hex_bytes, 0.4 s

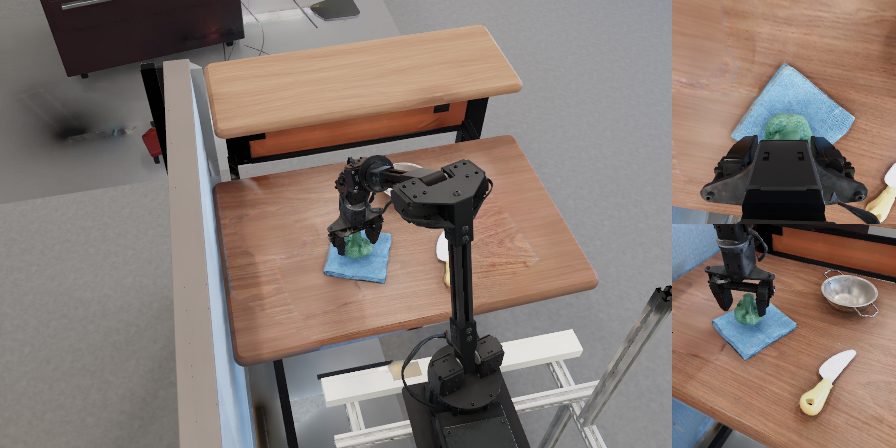R 35 873 724, 0 100 0, 90 0 44, 49. Camera 922, 0 75 66, 100 0 0

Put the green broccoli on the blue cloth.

7B67FB5B380180C80001B
